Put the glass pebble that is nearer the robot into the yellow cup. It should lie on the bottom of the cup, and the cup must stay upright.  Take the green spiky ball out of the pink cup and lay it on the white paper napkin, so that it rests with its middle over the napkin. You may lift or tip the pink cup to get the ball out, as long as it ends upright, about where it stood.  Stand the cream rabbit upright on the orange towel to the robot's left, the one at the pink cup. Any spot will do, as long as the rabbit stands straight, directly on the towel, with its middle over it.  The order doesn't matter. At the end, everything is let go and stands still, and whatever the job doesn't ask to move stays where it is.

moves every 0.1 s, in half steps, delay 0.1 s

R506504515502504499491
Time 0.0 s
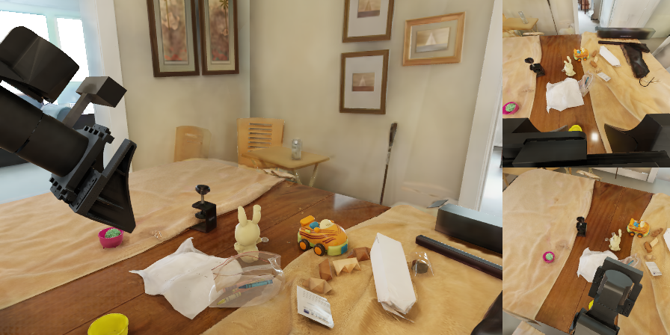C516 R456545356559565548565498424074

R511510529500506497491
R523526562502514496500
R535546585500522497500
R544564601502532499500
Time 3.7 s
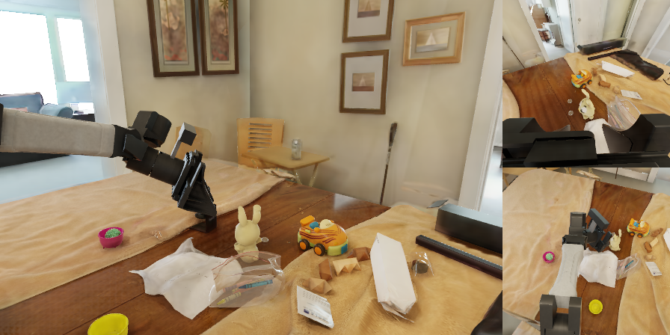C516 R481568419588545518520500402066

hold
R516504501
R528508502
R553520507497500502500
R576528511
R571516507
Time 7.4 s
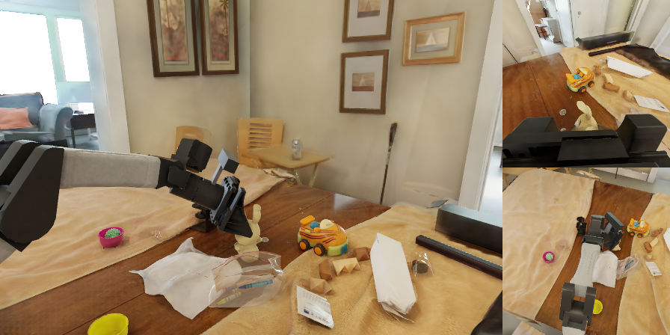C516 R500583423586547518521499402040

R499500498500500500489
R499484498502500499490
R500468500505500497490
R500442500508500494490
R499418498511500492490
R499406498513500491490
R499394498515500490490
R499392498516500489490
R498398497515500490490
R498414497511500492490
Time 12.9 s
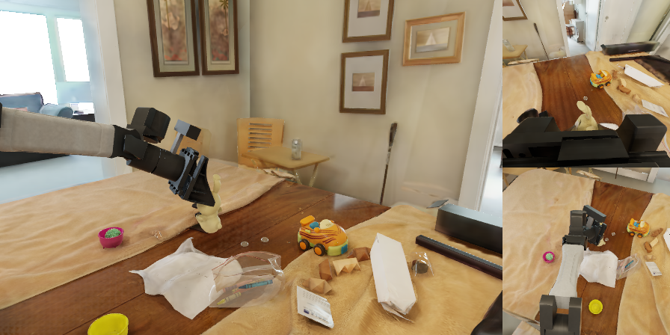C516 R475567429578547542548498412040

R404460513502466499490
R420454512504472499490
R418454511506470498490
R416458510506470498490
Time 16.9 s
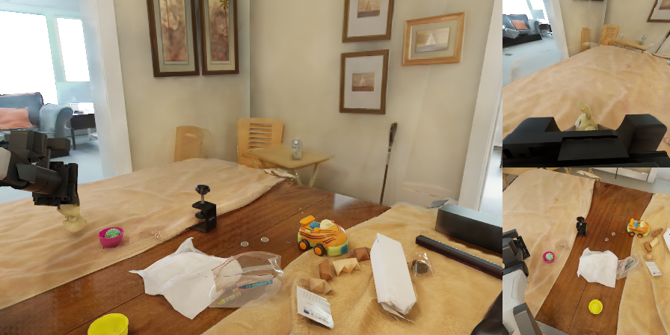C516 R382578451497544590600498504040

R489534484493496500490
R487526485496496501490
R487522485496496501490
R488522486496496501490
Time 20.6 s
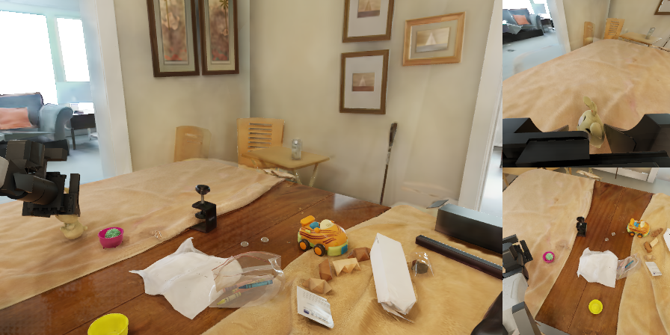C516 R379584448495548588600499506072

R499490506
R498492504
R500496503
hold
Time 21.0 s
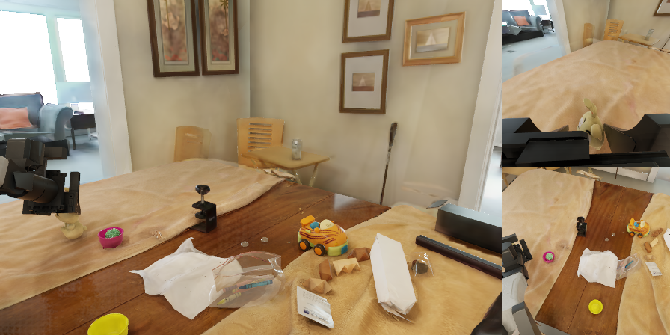C516 R379583448495547588600499506072

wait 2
R500490486
R501482473
R503462442
R505448413
R509450408497500500460
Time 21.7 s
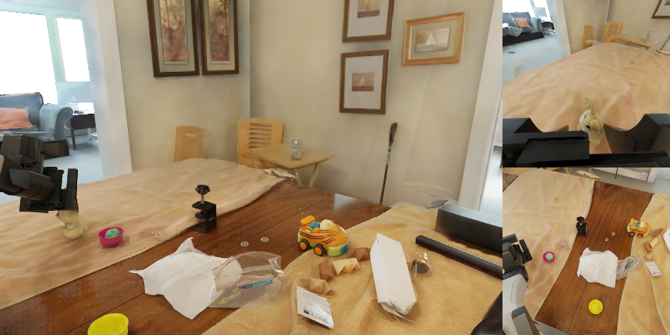C516 R380577443495545589600499506072

R513460413493500500460
R530494435478504500475
R543522453467508501500
R557530477460510501507
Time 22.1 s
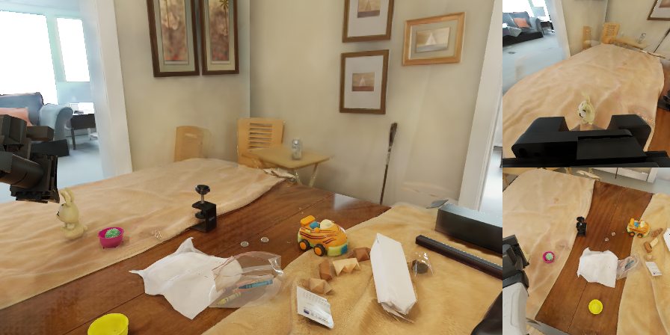C516 R383570433497550586600499504029

R564514497461512503500
R567518509462512505500
R565536506457512505500
R559548505455512505500
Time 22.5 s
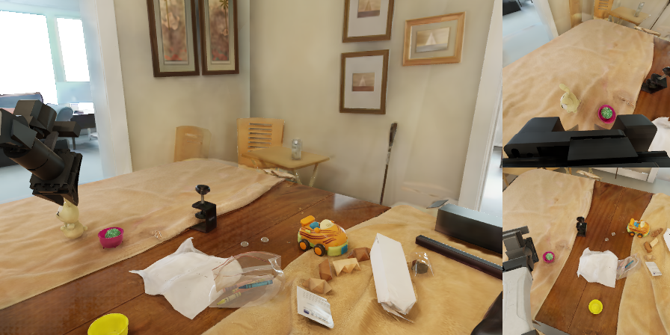C516 R398570431505571570600499493032

R557548509456512506500
R551546513465510505500
R546544517471508503500
R532542512475506503500
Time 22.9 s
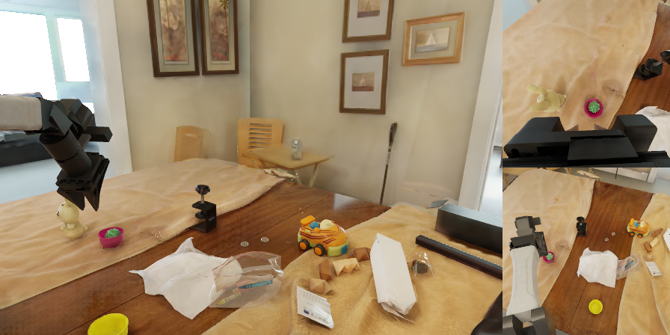C516 R407574432508585553599499486032

R521542510481504504500
R513540505485502503500
R511538502487502502500
R506536498487500502500
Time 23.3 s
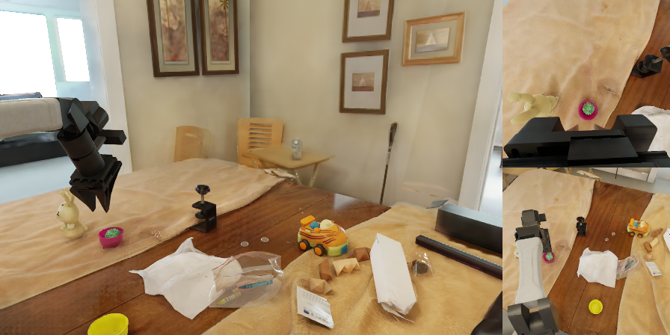C516 R411575434508587548599499484032

R500534497490500502500
R499534496491500501500
R498534494491500501500
R498534494491498501500
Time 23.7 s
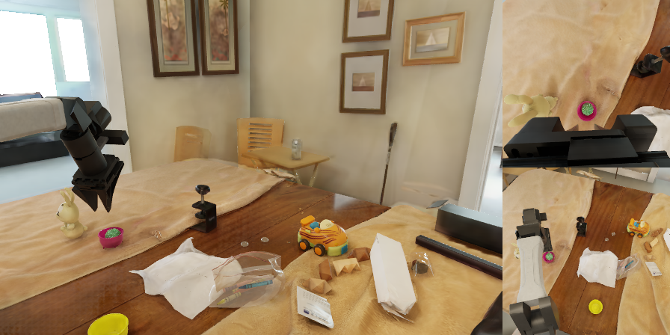C516 R411576434508588547599499484032

R498534494491498501500
R498534494491500501500
R498530494491500501500
R498520494494500502500
R498510494
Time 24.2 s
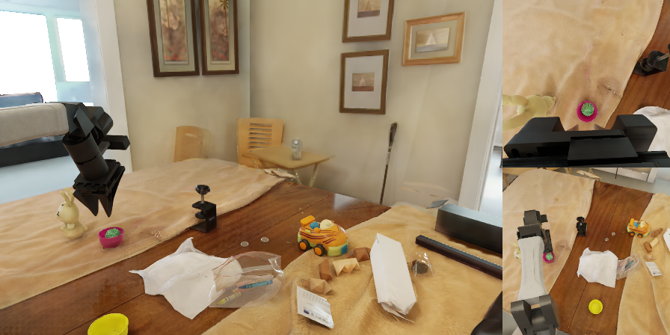C516 R411580434508589545599499484032

R499502496
R499502496
R499502496
hold
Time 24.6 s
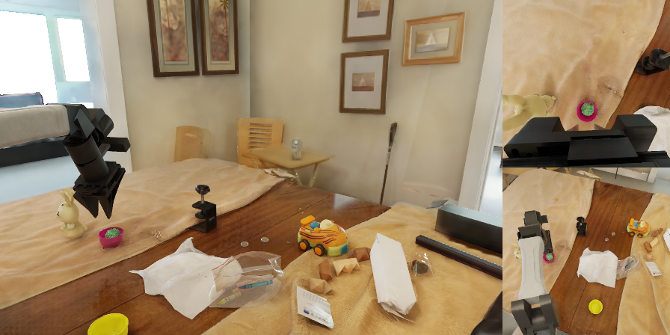C516 R411580434508589544599499484032

hold
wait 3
R504502509503500498500
R508508521508500497500
R512514535512500496500
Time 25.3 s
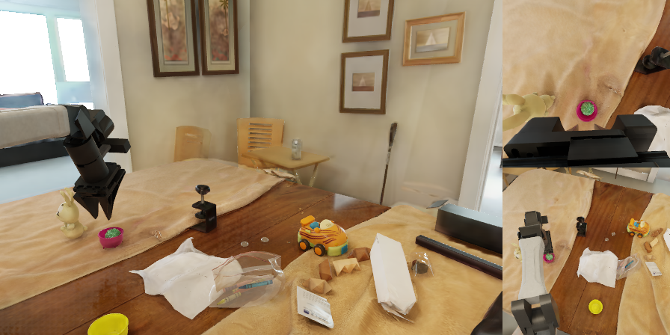C516 R411580434508589545599499484032

R514520541515500497500
R512530531508500497500
R507538517
R504542509496500501500
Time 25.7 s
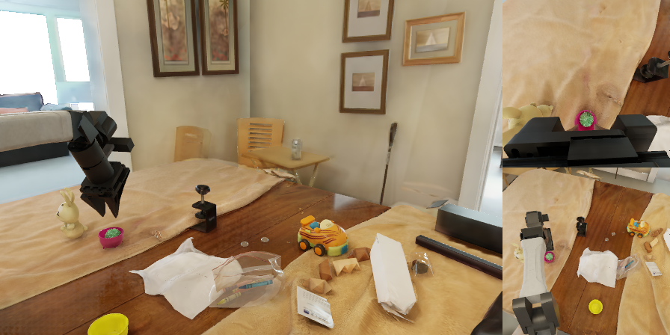C516 R413582439509586550599499483032

R502542506496500501500
R502540506496500501500
R501536504496500501500
R500528507
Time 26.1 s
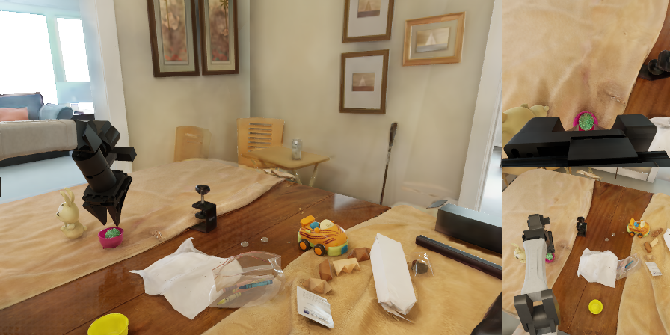C516 R413588439509588547599499483032

R502526506497500500500
R500524507
R500524507497500500500
R500520507
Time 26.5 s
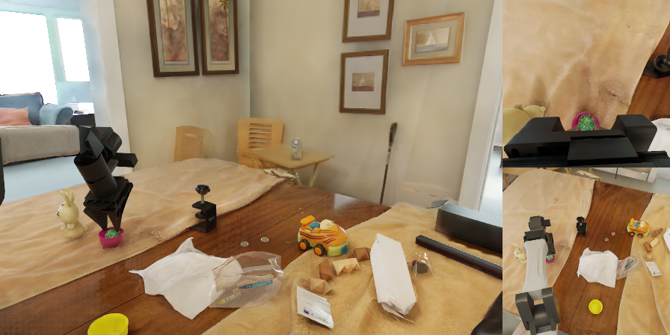C516 R413591439508589545599499483032

R500520507
R500516507500500500500
R500514507
R500514507
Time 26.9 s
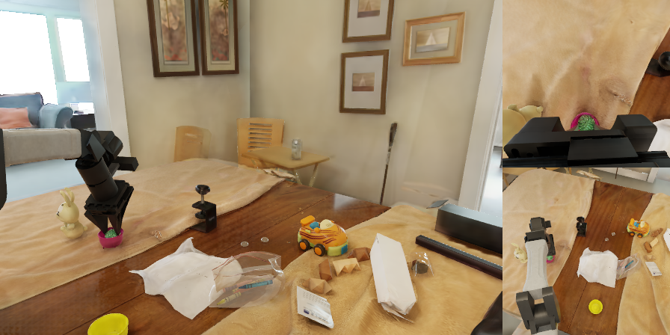C516 R413593438508589544599499483032

R500512507
R500512507
R500512507
R500512507
R500510507
R499508506
R500504503
R500502503
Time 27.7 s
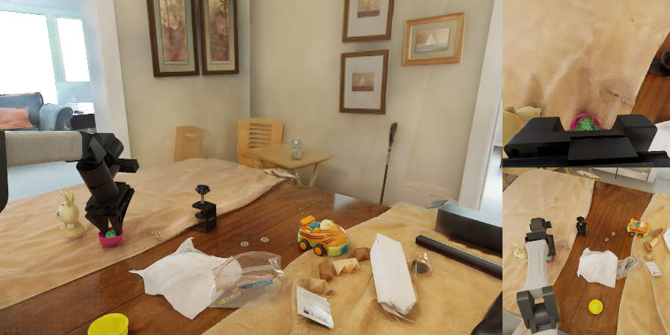C516 R413595439508589544599499483032

hold
hold
hold
R500500500499500498487
R500498500500500500487
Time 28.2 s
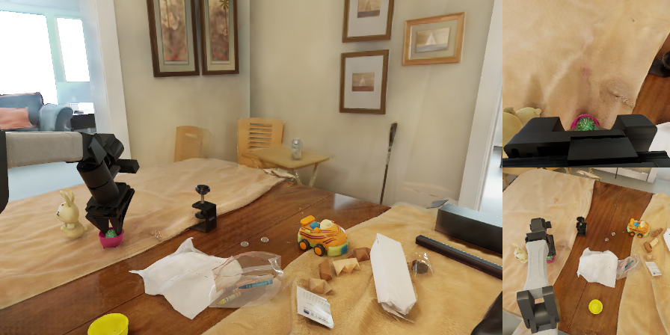C516 R413595439508589544599499483029

R500498500500500500493
R500498500499500498494
R500498500500500500494
R500498500500500500504
R501486504503500498500
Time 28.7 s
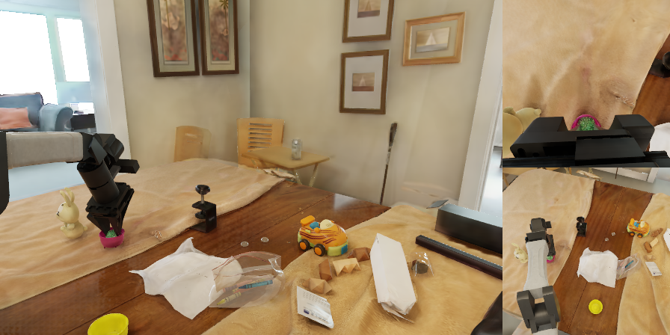C516 R413595439508589544599499483026

R502476510508500497500
R502452513512500496500
R501430516517500496500
R503408518521500495500
R503388518525500494500
R503380515528500495500
R502372513528500495500
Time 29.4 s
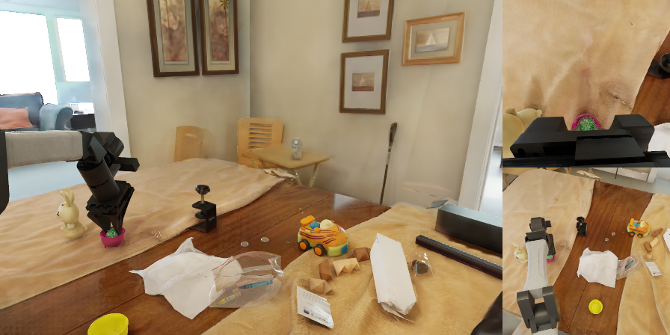C516 R414593440509588546599499483026

R500376510525500494500
R499392506522500497500
R501412504519500496500
R500418503517500496500
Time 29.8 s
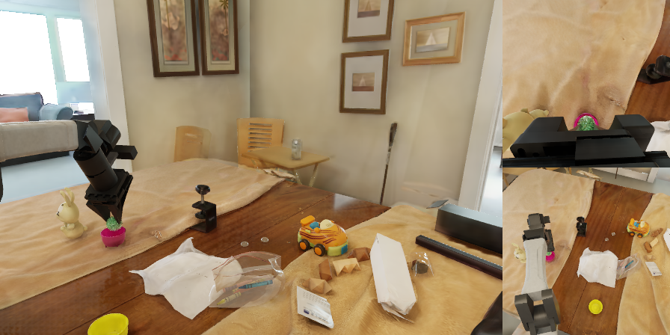C516 R414586441509586550599499483026

R500418503517500496500
R500420503517500496500
R500420503517500496500
R500422503515500497500
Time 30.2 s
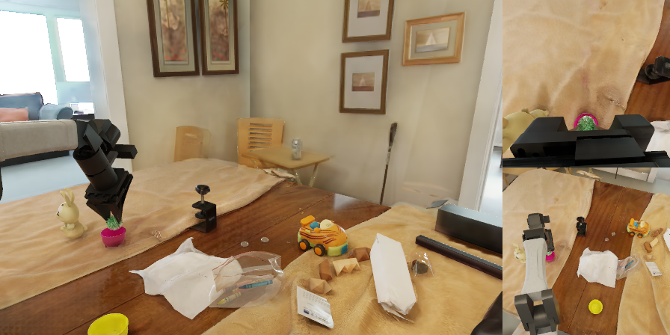C516 R414585441510585551598499483026

R500428503515500497500
R498446501512500499500
R500468500507500500500
R500492500
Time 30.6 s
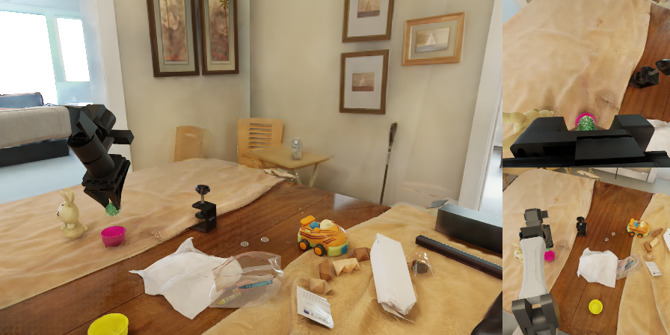C516 R414575442511581557598499482026

R497510500
R497516500
R499516498
R499516498
